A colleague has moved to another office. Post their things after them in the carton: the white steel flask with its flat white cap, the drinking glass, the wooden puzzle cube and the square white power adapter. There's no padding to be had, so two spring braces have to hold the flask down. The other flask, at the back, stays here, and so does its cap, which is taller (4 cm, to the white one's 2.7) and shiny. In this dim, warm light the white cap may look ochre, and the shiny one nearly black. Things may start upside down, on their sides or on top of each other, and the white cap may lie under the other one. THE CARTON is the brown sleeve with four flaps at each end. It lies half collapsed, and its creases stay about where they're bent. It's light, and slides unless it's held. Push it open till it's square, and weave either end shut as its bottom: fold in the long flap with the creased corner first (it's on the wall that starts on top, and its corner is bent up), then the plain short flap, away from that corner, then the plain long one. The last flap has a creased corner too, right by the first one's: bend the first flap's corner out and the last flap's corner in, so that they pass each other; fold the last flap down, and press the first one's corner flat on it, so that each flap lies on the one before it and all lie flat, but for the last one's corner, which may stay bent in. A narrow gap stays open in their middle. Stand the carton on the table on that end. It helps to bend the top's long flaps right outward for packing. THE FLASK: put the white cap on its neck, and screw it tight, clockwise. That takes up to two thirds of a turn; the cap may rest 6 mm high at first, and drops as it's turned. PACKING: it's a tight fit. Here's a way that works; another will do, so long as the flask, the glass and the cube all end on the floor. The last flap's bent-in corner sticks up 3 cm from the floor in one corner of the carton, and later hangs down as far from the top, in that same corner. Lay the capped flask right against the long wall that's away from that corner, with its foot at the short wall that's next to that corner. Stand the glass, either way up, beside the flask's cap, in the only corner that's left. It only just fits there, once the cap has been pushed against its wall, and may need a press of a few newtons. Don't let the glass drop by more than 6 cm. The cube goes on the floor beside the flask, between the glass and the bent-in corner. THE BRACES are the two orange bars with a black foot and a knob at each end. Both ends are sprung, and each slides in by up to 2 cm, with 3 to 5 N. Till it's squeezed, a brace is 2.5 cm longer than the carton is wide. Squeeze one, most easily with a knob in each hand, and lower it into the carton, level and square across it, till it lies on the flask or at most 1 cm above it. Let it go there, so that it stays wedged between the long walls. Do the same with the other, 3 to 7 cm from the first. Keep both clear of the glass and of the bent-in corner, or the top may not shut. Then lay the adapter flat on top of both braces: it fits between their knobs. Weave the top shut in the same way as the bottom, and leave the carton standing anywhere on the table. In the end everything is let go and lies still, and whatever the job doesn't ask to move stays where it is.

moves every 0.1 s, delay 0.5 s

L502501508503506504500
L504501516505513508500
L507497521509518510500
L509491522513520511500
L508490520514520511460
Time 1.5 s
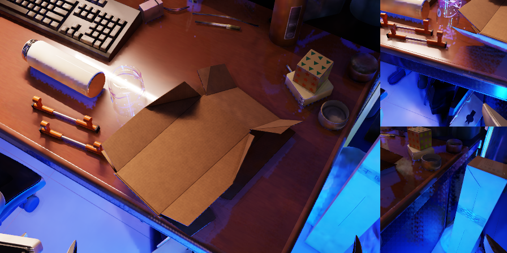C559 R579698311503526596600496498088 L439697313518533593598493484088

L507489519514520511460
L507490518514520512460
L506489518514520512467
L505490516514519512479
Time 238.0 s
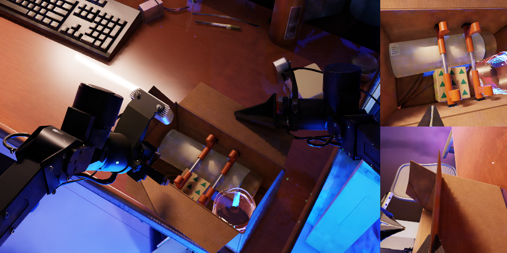C559 R518686366402515511518594528003 L484680342552578535572482433000

R498492503517503489498 L479500517498511489500
R497491502520502488498 L488502521500513488500
R497491502522503486498 L496503523501513488500
R496490501522503486498 L501502520502512489500
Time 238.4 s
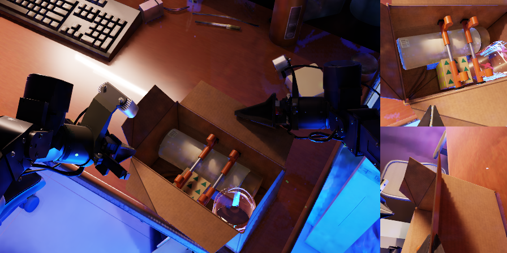C559 R518685365403521514525589538003 L474677343563572529564473428000

R496490501522502487498 L509495508503508492500
R496490500522502487498 L513491499502504495500
R496490500522502487498 L516488495502502497500
R495490500523502487498 L518488494
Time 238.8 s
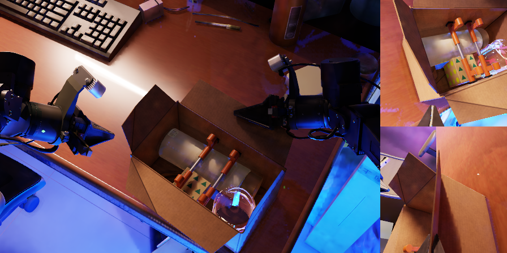C559 R518684365407531519536577552003 L466679352574564518552462423000

R496492502516502492522 L518490496
R498493503509501496522 L518493499
R499495504504501499516 L518497502
R501502502 L516500504
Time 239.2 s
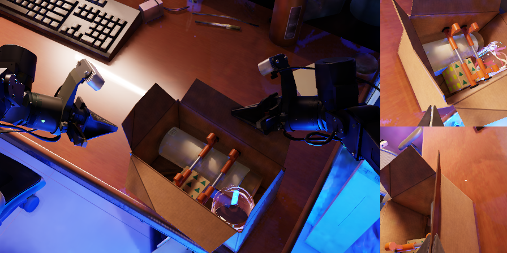C559 R516682363413541528548557566003 L468680355580559513543459419000

R511492502500503498500 L513502505
R520480503500503498500 L510504507
R520479502499502498500 L507504507
R524489509499504494540 L503502505
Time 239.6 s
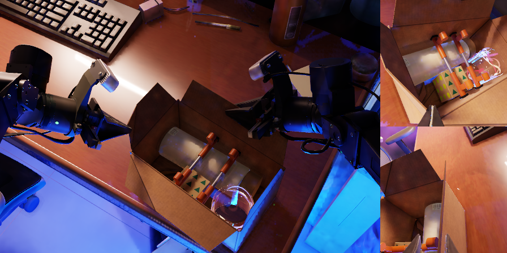C559 R515679363416542535552541575022 L474678353581558512541459419000

R529501515497506490540 L501500503
R532505519497507488540 L500500503
R532516522496508486531 L494502492502499500500
R530524523495508485520 L489504482502498499500
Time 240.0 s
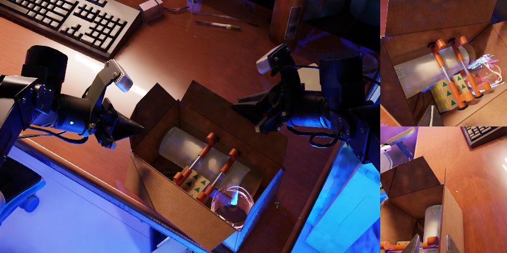C559 R519673364416541536552539576023 L479680354581557512541459418000

R531528524494509485508 L485501476503498498500
R525523517494508488500 L490497484504499498500
R524524517495508488500 L492499486503501498500
R524527520495508488500 L492503485502501498500
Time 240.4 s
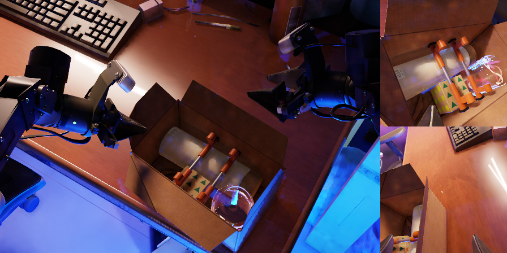C559 R529668370421547540558534574074 L480681354581557512541458419000

R528532523494510486500 L490505482502501499500
R523527515494508489500 L493502487502501499500
R523526515494508489500 L497502488503502499500
R523528518495508488500 L499504485
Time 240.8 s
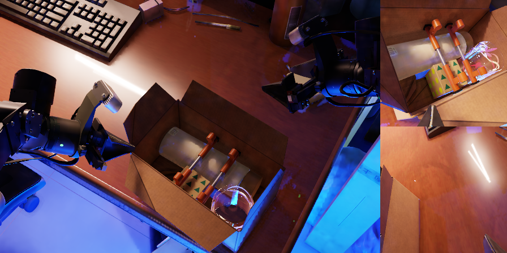C559 R538674377431558543567529568087 L475683346581557514543458420000

R527534521494510487500 L500506483502502499500
R522528513495508489500 L500502489
R522526514496508489500 L502502492
R523527518496508488500 L504503491
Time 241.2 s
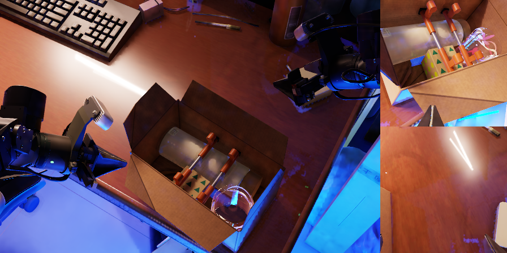C559 R545681384441567545575524562087 L471687340581558514543458420000

R525534521496509487500 L506504489501501499500
R521529512495508490500 L505501493
R521526513497508490500 L506502500
R523525518499509488500 L508504504
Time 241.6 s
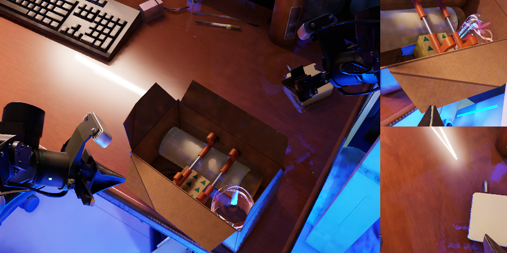C559 R552689391452574547581518556087 L470690334580558512542459419000

R525531521500510486500 L510506506
R521526514499508489500 L507505504
R513513506499505493500 L510504507
R508504502499503496500 L515504509
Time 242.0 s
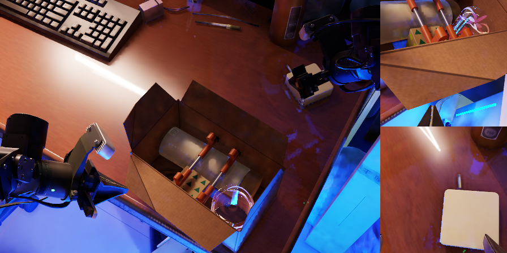C559 R558697398463579548586511550087 L472692331581558512541459419000

R506504500499503497500 L513503508
R506507498498503497500 L506499505
R506508497497503497500 L490501496502499500500
R506505498498503497500 L478504488503498501500
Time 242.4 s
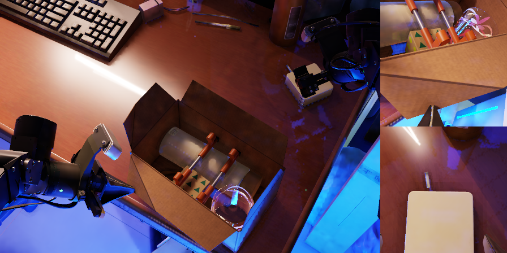C559 R564705403474582550590502544087 L474694332581557512541459419000

R506505498498503497500 L486499478508494503500
R506506498498503497500 L502492472512490505500
R506506498498503497500 L515489472516487507500
R506506498498503497500 L516490477515486507500
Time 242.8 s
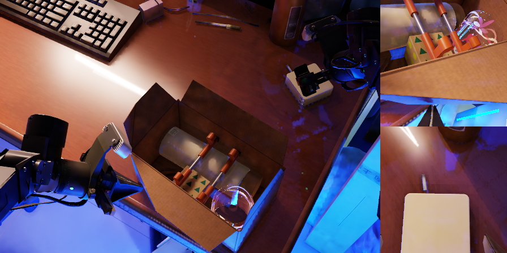C559 R564705404474582551590501544087 L477696333581558512542458419000

R505506498498503497500 L510493488510488504500
R505506498498503497500 L508495492508489503500
R504504498498502497500 L509497490507490504500
R504504498499502498500 L510496489507492504500
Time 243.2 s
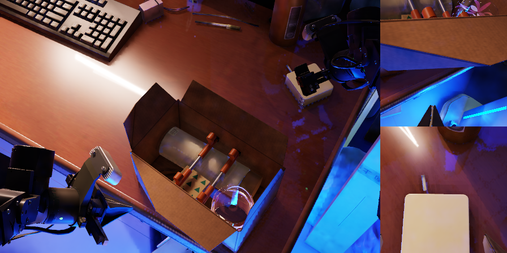C559 R564705404474582551590501544087 L474696323576560524550469419000

R503504498499502498500 L507496493506492503500
R503503499499502498500 L506496496505493502500
R503498501 L505496498506493502500
R503498500 L504496499506492502500
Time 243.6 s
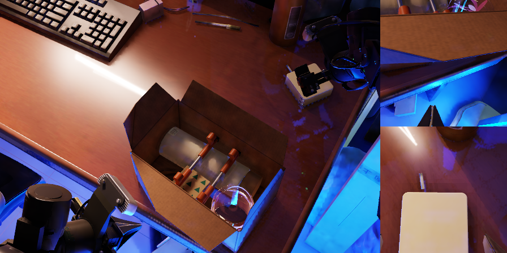C559 R565705404476583551590500543087 L479695315568562540561483423000

R503502499499502498500 L503496500506492502500
R503503498498502498500 L503495500506492501500
R503503498498502498500 L504496499506492501500
R503503498498502498500 L503495501505493501500
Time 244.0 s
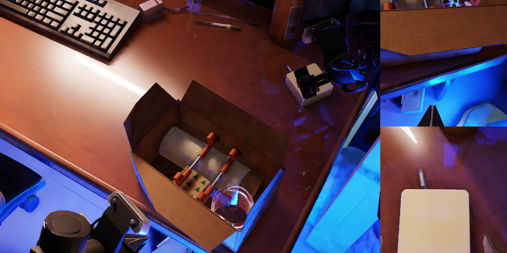C559 R565706404476583550590500543087 L482695310562563548567491426000

R503505498498502498500 L501495503504495500500
R503505498498502498500 L500495505503497499500
R503505498498502498500 L501494504502498498500
R503505498498502498500 L501494504502498498500
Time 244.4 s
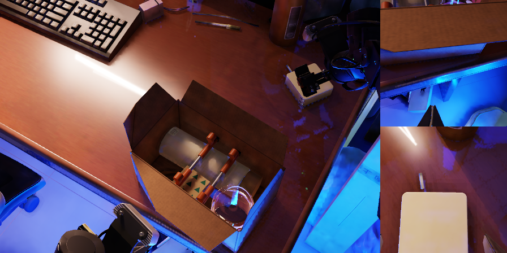C559 R565705404476582551590500543087 L483696308556562555571497430000

R503505498499502498500 L501495504
R503505499499502498500 L501495504
R503503499499502498500 L501495504
R503499500 L501495503
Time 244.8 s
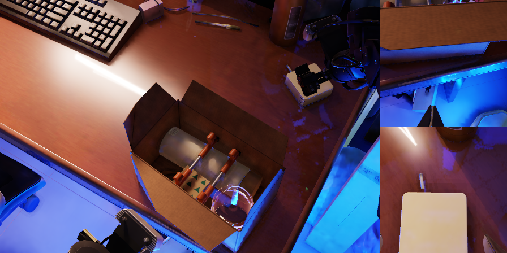C559 R565705404476583551590500543087 L484696307553562558574500432000

R503500500 L501495503
R503501499 L501495503
R503501499 L500495504
R503502499499502498500 L500495504
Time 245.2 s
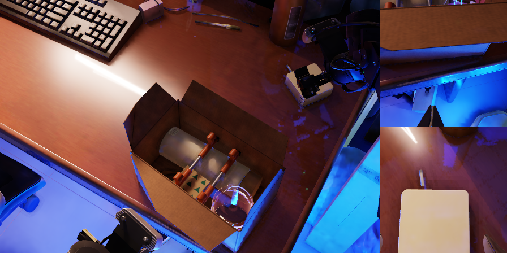C559 R565706404476583550590500543087 L484696308553561559574500433000

R503501499 L501496503
R503501499 L501496502
R503501499 L501496503
R503501499 L500496503
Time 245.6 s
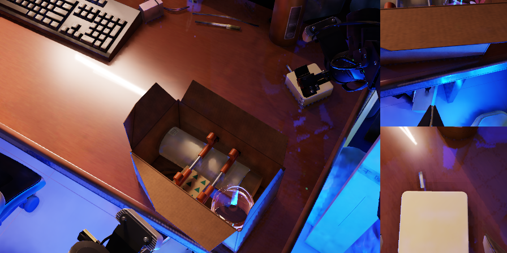C559 R565706404476583551590500543087 L484696308553561559574500433000

R503501499 L501497502
R503502499499502498500 L501497502
R503502499499502498500 L501496503
R503502499499502498500 L500497503
R503503499499502498500 L501497502
R503502499499502498500 L501497502
R502502498 L501497502
R502502498 L501496502
R502502499 L500497502
L500497503
L501497502
R502502496498501499500 L493491513503501497500
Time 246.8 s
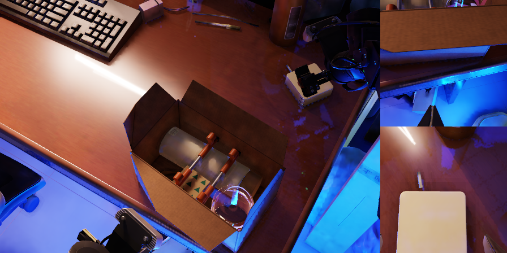C559 R565706404477583551590499543087 L484695308553561559575500433000

R502504492496501499500 L484485525505503494500
R502507489495501499500 L481481531507505492500
R502505491496501499500 L491485519506505494500
R500507499 L492486519506506496500
R498510505 L487485526506507496500
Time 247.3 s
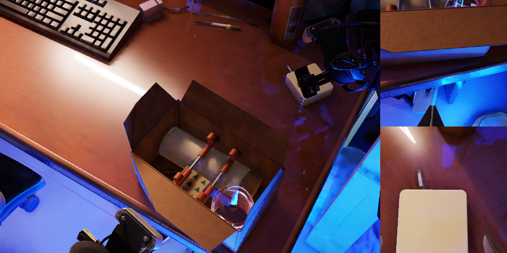C559 R566707404477583550590500543087 L483695309553561559575500434000

R496516507 L482483532507507495500
R497516504 L491485520506507496500
R497513505 L492486521505507497500
R497512508 L490486528505507498500
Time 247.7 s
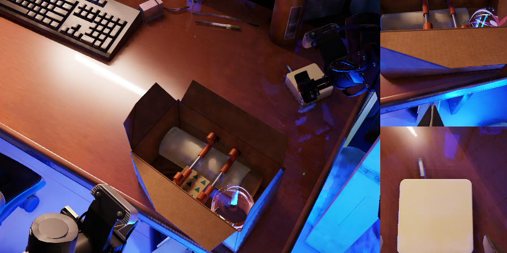C559 R566709401477585547591501542087 L477692318558554561574497432000

R497517508 L485486535505506498500
R498514504 L492489522505505499500
R499510502 L495488523505505499500
R499507502 L495487529504505499500
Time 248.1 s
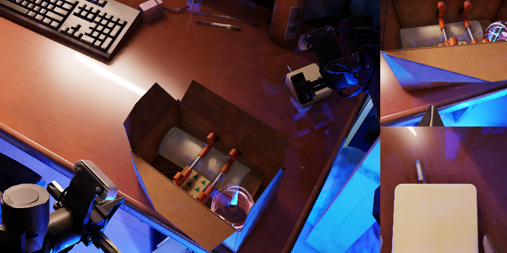C559 R565712403477586546591501542087 L471688327564549559570496428000

R498509502 L492487537504504499500
R499509500 L495491523503503499500
R500506499 L498491523503503499500
R501504498 L500489527503503499500
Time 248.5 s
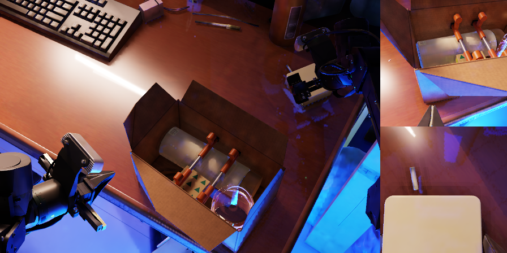C559 R564716406477585547591501542087 L467685337567547557566497425000

R501504498 L499489530503502499500
R501504498 L500491524
L500493514
R500501499500500500460 L500495505
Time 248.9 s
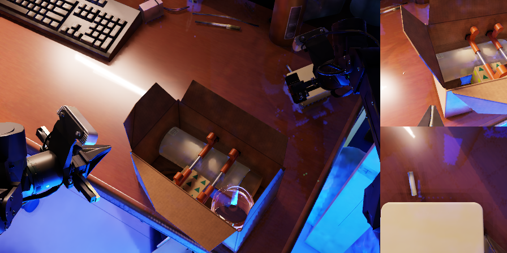C559 R563718407477585547591501542087 L464683348569544557564499423000

R501501499500500500460 L501496500
R500500500500500500460 L501497500
R500500500500500500460 L501497500
R500500499499500500460 L501497500
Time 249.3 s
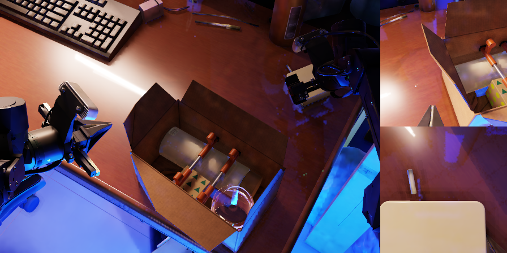C559 R563719407477585547591501542087 L464680358570543557563500422000

L501497500
L501496500
L501497500
L501497500
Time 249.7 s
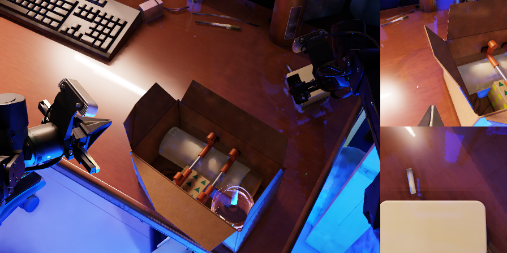C559 R563719407477585547591501542078 L464680359570543557563500422000

R501494498 L501497500
R501490496 L500497500
R501487495 L500497500
R501488496 L501498500
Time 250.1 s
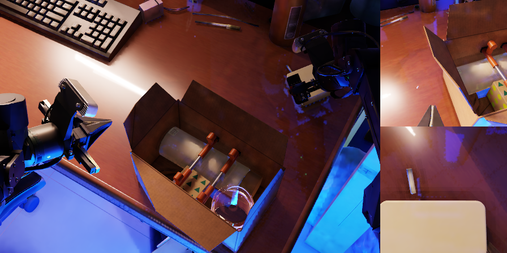C559 R563719407477586546591501542078 L464680359571543556563500422000

R500486499 L500497500
R500484500503500500490 L501497500
R500483499503500500490 L501497500
R500482500503500500490 L500497500
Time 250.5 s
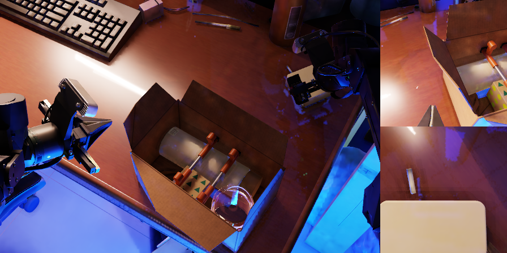C559 R563719406477586545591502542078 L464680359571543556563500422000

R500481502504500500490 L501497500
R500485502503500500490 L501497500
R500487502503500500490 L501497500
R500489502 L501497501
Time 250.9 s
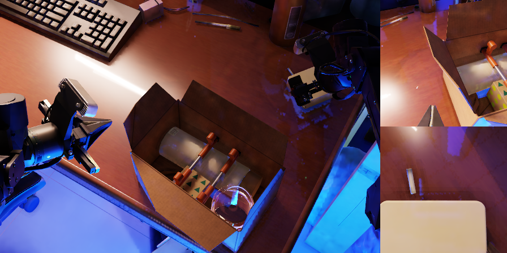C559 R563717403477587543591502542078 L464680359571543556563500422000

R500490502 L501497501
R500490502 L501498500
R500490503503500500490
R500489504503500500490
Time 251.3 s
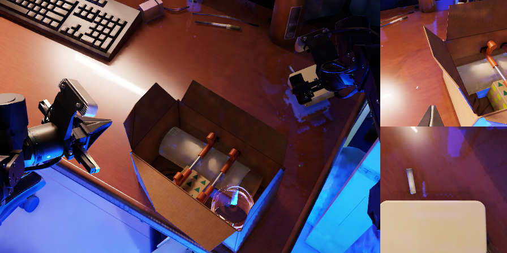C559 R563715403477587544591502542078 L464680359571543556563500422000

R500489504503500500490
R500490504503501500490
R500494503
R500494503
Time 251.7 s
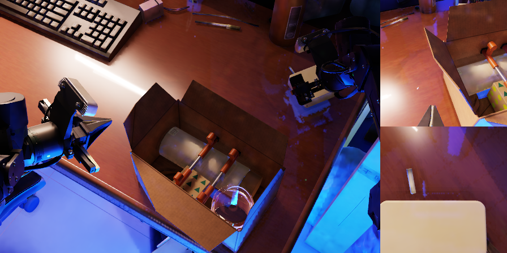C559 R564715402477587544591502542078 L464679359571542557563500422000

R499494503
R500494503
R500494503
R500494503
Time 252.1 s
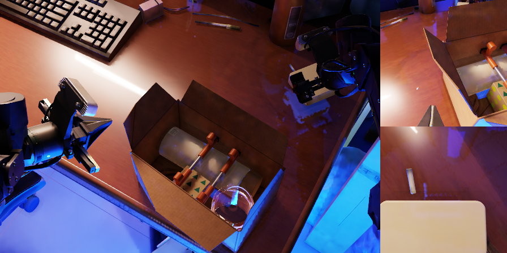C559 R564714403477587544591502542078 L464679359571542556562500422000

R499493503
R499493503
R500493503
R500493503
R500493503
R499492504503500500490
R499492504503500500490
R499490504504500500490
R500491504503500500490
R499490504503500500490
R499489505504500500490
R500494503
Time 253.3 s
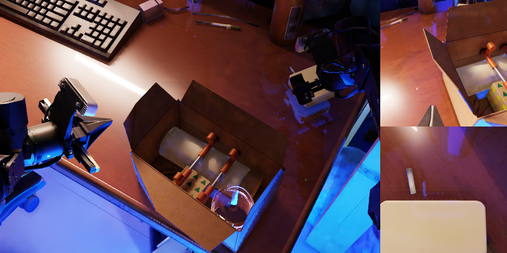C559 R564715402478587544591502542078 L464679359571542556562500422000

R499493503
R499489504503500500490
R499487505504500500490
R499489505504500500490
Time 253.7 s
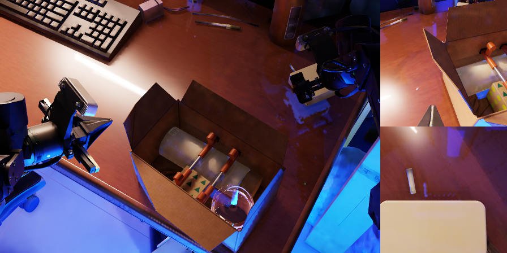C559 R564714403478587544591502542078 L464679359571542556562500422000

R499493503
R499491504503500500490
R499489505503500500490
R499489504503500500490
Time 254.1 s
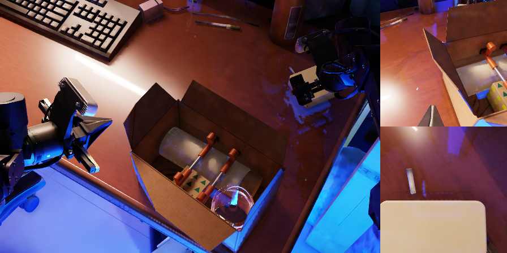C559 R564714403478587544591502542078 L464679359571542556562500422000

R500494503
R500498502
R499496502
R499496502
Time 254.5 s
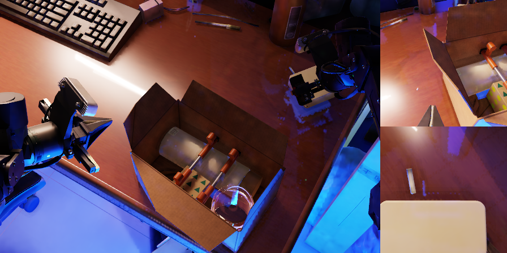C559 R564714403478587544591502542078 L464679359571542556562500422000

R494484497503497500490 L503499499
R488471491503494500490 L507499498
R483457489505492500490 L509498498
R485464494505493501490 L505499499
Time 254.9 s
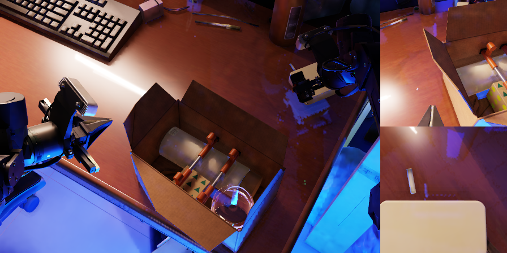C559 R564713403478587545591502542078 L464679359571542556562500422000

R485468491503494501490 L503500499
R486470485501494500490 L504500498
R483463480502494500490 L507499497
R486468489504495501490 L504500498
